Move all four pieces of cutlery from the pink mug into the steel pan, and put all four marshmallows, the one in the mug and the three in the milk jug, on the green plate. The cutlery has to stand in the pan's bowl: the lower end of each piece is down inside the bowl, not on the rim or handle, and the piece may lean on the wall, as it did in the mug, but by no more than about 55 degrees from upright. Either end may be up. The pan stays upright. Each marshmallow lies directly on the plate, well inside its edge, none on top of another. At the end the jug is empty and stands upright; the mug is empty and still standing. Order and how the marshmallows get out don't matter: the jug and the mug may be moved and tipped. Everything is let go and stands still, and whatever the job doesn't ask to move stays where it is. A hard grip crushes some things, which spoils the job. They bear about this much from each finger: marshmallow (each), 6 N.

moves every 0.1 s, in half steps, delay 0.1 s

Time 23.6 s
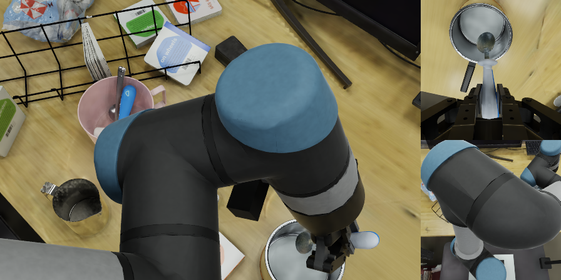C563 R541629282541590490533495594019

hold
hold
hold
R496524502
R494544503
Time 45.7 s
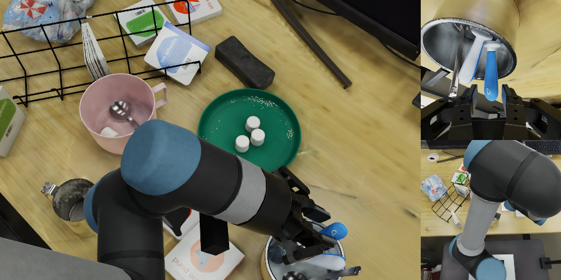C563 R540649290574567493494518598031

hold
hold
hold
R486476502
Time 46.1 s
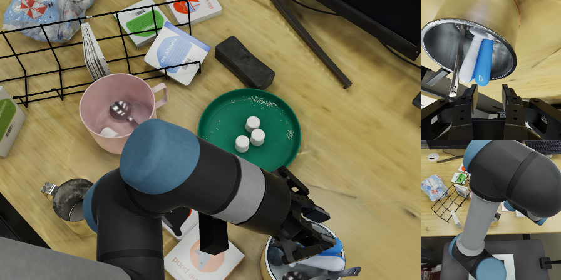C563 R540649290574567492494518598031

R473452503
R448438518505514507500
R434444533508526515500
R407466558513546528500
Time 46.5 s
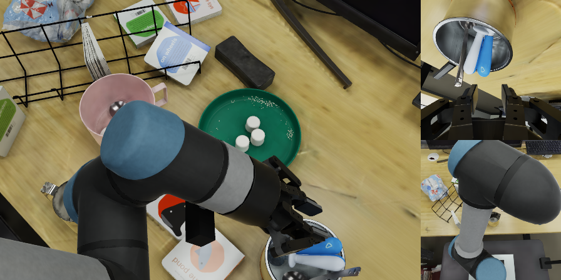C563 R532640293570570489500515599031

R395486570516554534500
R384498579518562536500
R386498579520562535500
R386498579518562536500
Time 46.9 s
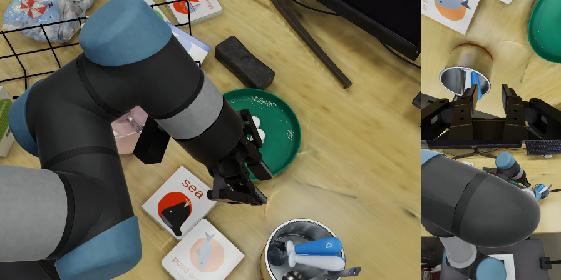C563 R512639306546586476533509594031

R388498582520562537500
R386498581518562536500
R386498583520562537500
R392498578518558534500
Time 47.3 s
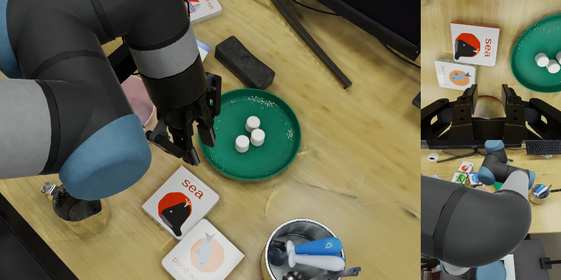C563 R491640320513596474565511575031

R399496575518554532500
R423498558513542526500
R440498545510532519500
R473498523505516509500
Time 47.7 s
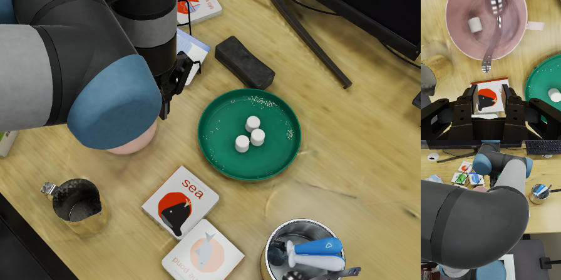C563 R475639331490598483581518555031

R489498511502506502500
hold
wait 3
R498516500500504498500
R494534495498510496500
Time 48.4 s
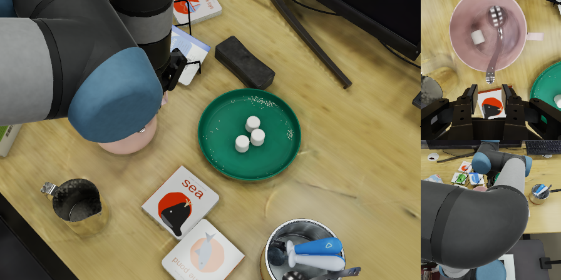C563 R474640332488598484583519553031

R493548493498510496500
R493550491498506498500
R493540493
R495530493
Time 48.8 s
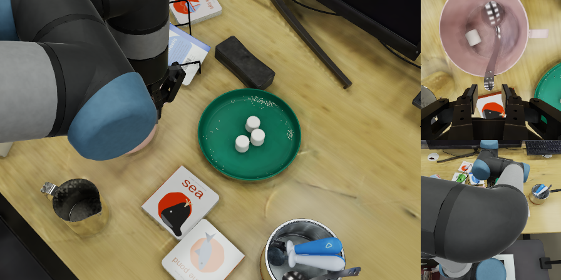C563 R473647331490598484585517549031

R496522496
R496522496
R496516496500500500469
R498508496500500500469
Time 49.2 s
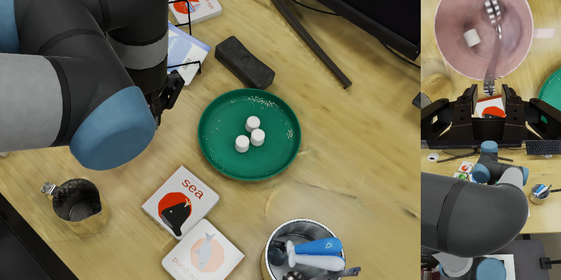C563 R472650331490598484585517549031

R498504498500500500469
R498502498500502500484
R498502498500502500489
R498502498500500502489
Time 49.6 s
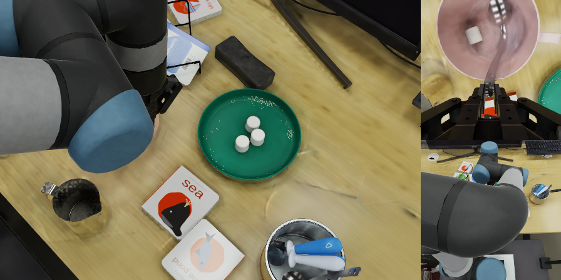C563 R472650331490598485586516549011

R505484493496496496489
R510464487493494489490
R512426485492492481490
R509404489492492479490
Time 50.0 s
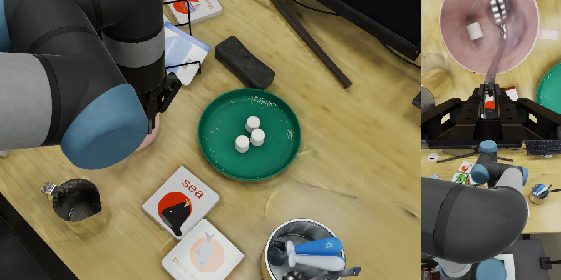C563 R473645329496598481585513551011

R505382494490490479490
R502376498490490479490
R502390500492490481490
R502410500494492483490
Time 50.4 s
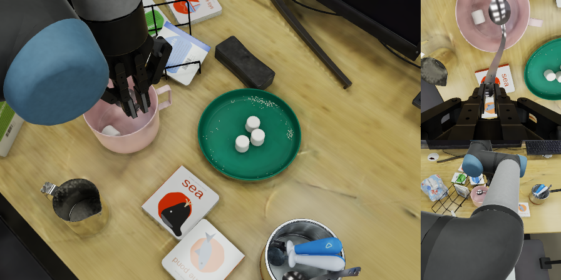C563 R474624328510597476583505556011

R502452500497496492490
R500476500
hold
hold
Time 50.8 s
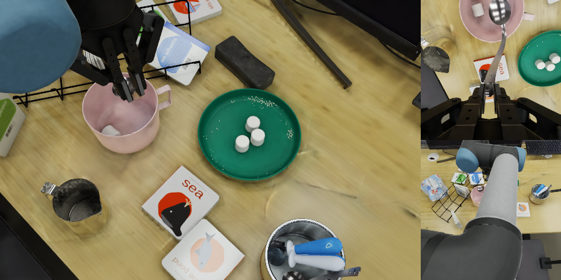C563 R474618328514596475582503557011

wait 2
R518498486498494496490
R535496472495488493490
R567496445491478489490
R585494429487472486490
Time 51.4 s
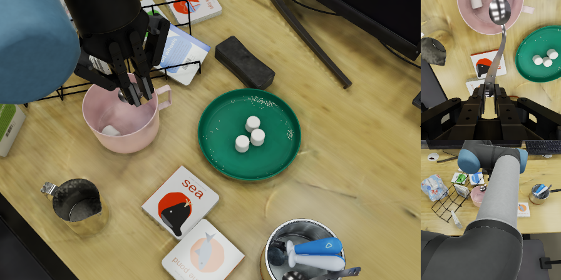C563 R479617324519595473578502563011

R603494413486464484490
R607494410484462482490
R610494406484462482490
R610494406484462482490
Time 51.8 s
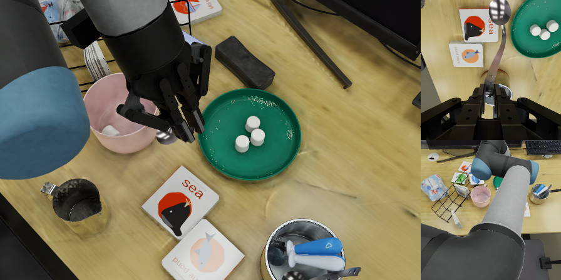C563 R496616310534590471564501577011

R610494406486462484490
R609496408484462484490
R609498408484462484490
R609498408484462484490
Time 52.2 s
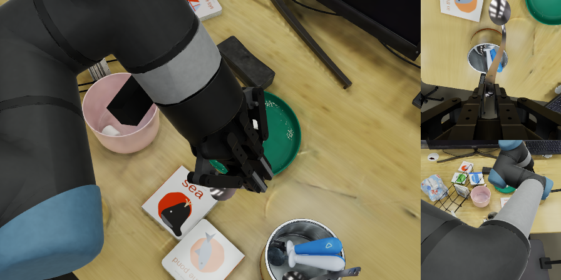C563 R517614293550582473544502590011

R605498411486462484490
R600500415486464484490
R578502435489472489490
R560504449491480493490
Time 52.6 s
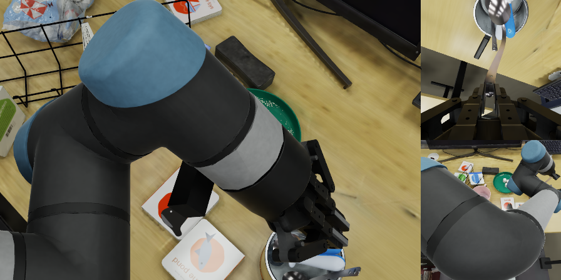C563 R537613276565573480520508598011

R529504475496490498490
R511504489
hold
hold
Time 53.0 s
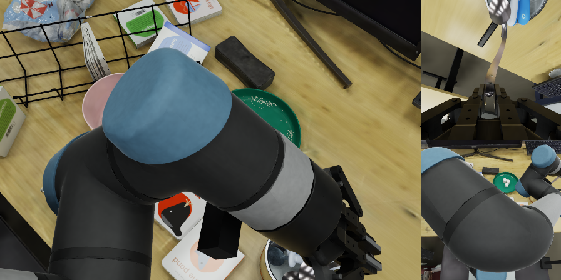C563 R541613273567572482516510598011

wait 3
R498524500
R496544500
R494570501
R494578501
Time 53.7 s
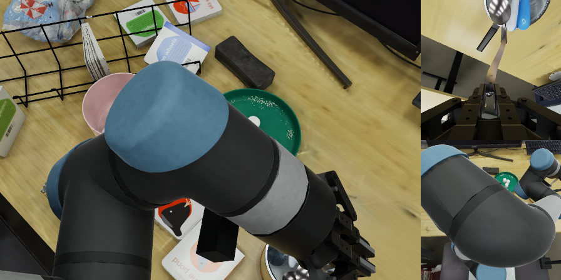C563 R540619273567572482516510598011

R492580501
R492574501
R494554501
R496540502
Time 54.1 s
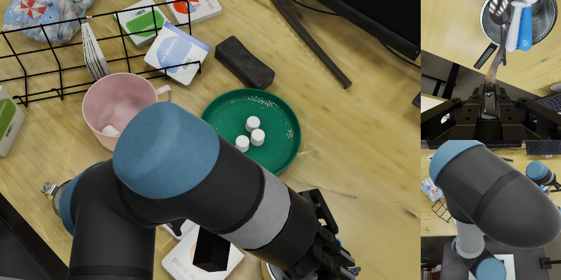C563 R539631273567572482516510598011

R498526502
R498526502
R498516502500500500514
R498510502500500500512
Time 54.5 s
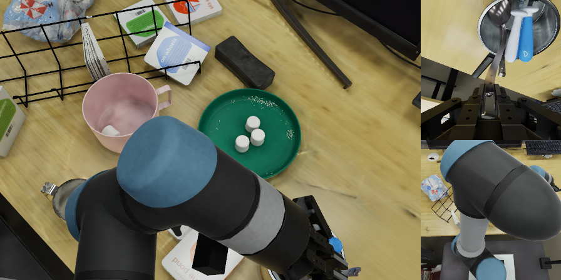C563 R539636273567572482516510598011

R498502500500500500512
R500502500500500500505
hold
hold
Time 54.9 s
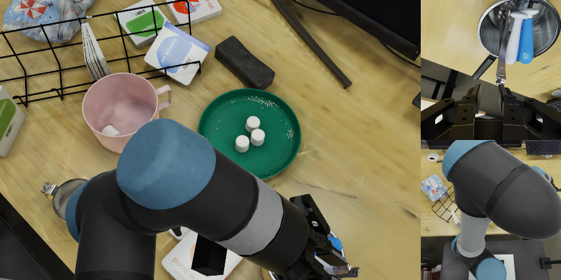C563 R539636273567572482516509598023

hold
hold
R487476505
R475450507
R459444538498496516500
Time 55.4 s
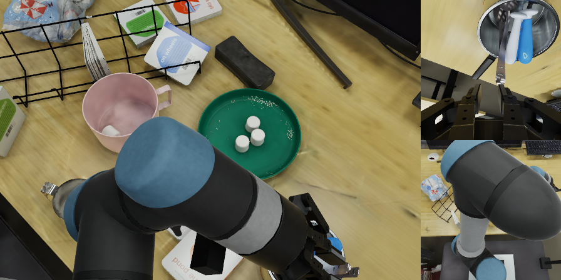C563 R537633274567572482516510598023

R454458565497492530500
R443486606494486552517
R437504624495482562517
R434516639494480572517
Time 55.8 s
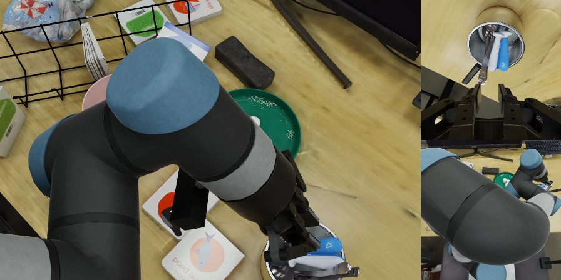C563 R527630290546587484505516599034

R434514639494482570506
R436516640494482570500
R434518639494482570500
R434518639494480572500
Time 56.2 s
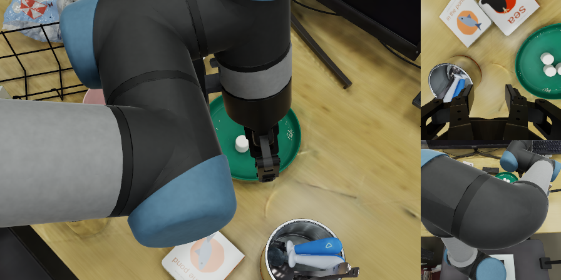C563 R516632312510598483488518598040

R433518641494480572500
R434518639494482572500
R434518639494482572500
R439516630494482568500
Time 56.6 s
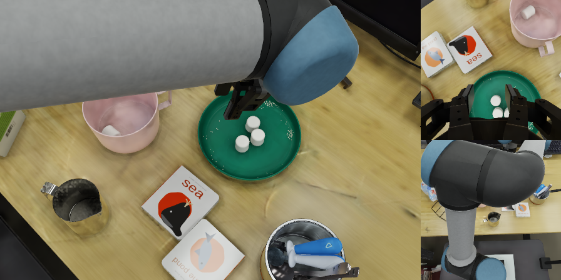C563 R502636340463590477468511594040

R443514624495482562500
R457512594496488548500
R465510573496490536500
R484506534498496518500
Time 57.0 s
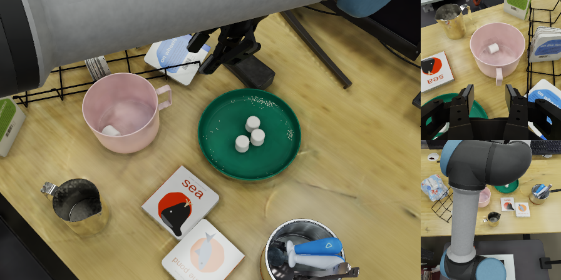C563 R493638358438573470458501591040

R494502515499498508500
hold
hold
hold
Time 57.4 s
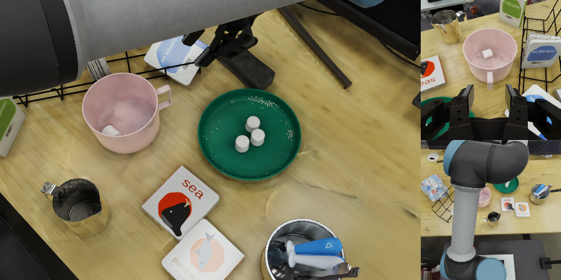C563 R493639360436570469457500590040

hold
R490518497
R479536492
R468554484
R464558484
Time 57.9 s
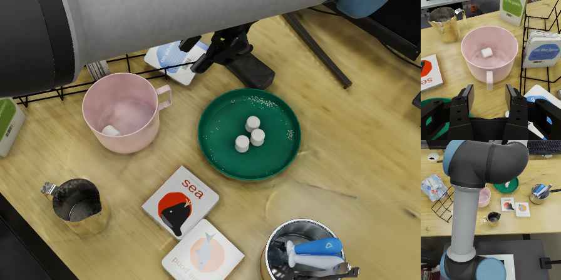C563 R490644359436570469457500590040

R462556483
R463552486
R469540486
R473534489
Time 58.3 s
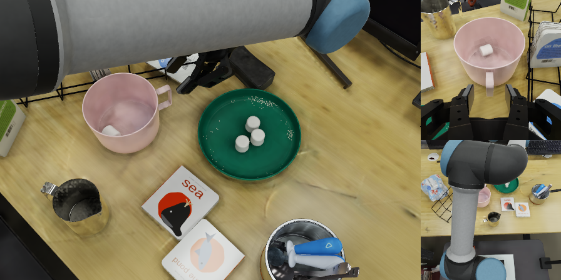C563 R483655356436570469457500590040

R477524491
R477520491
R487508494500500498460
R494500497500500498460
